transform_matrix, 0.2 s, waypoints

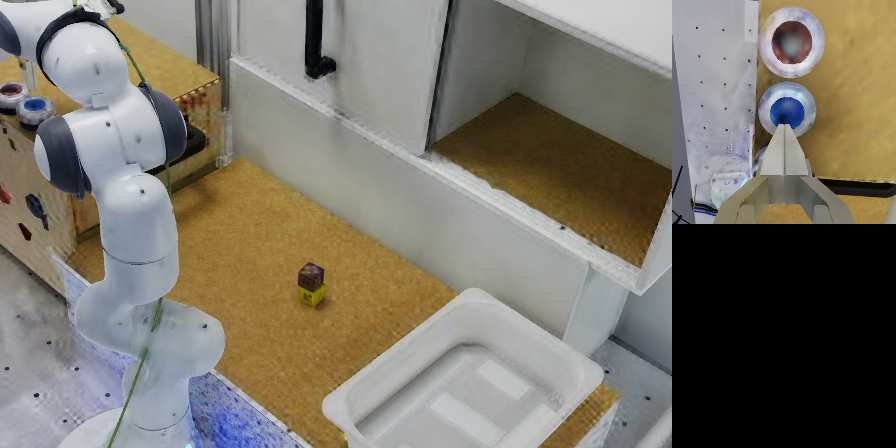R 152 533 299, 0 3 -100, 99 10 0, 0. Camera -619 -909 1284, 58 50 -64, 69 -72 6
matrix: -0.105 0.994 -0.005 0.152 0.994 0.105 0.034 0.533 0.034 -0.001 -0.999 0.299; gripper: 0.000

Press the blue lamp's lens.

matrix: -0.078 0.997 0.000 0.155 0.997 0.078 0.000 0.537 0.000 0.000 -1.000 0.291
